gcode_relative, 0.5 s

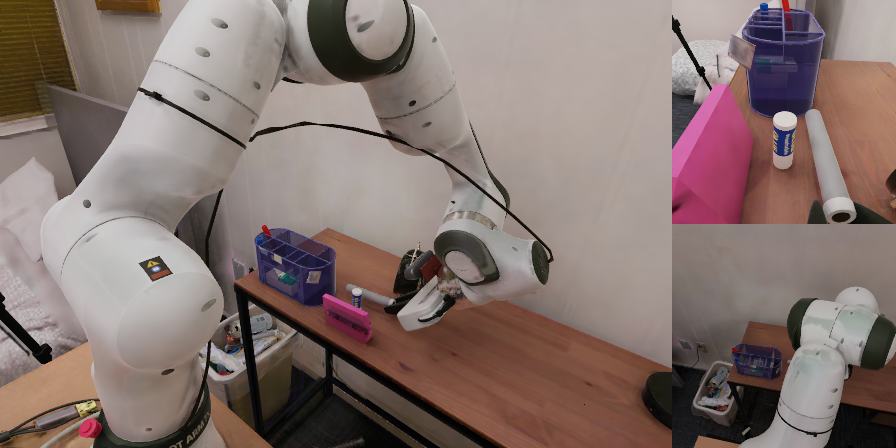R 484 -49 37, 0 78 -63, 100 0 -1, 20. Camera -136 -374 616, 69 54 -48, 62 -79 0

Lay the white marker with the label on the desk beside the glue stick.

G91 G1 X0.1 Y0.8 Z-13.9 A0.4 B-0.2 C-0.1 S7.8
